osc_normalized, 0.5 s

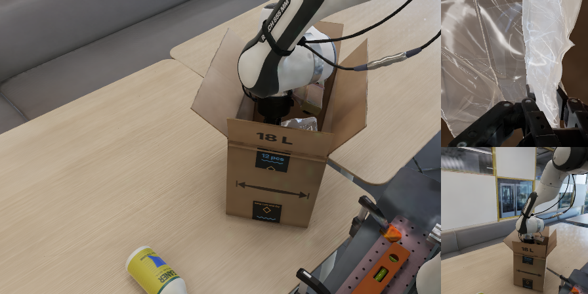R 458 -65 158, -12 12 -98, -45 88 17, 22. Camera 78 534 877, 47 -53 -71, -75 -67 0

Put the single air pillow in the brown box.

[-0.002, 0.002, -0.072, 0.001, 0.003, 0.002, -0.51]
